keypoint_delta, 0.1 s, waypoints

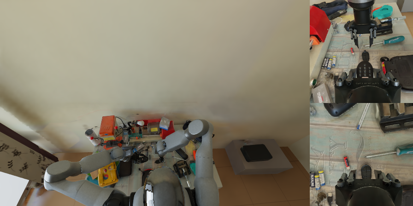R 35 1232 408, -1 100 3, 11 3 -99, 47. L -103 1164 388, 65 74 13, 11 9 -99, 45. Camera 1286, -1 75 67, 100 1 0

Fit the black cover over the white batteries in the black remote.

R580460539521499506479501498 L543552508490501539498511449
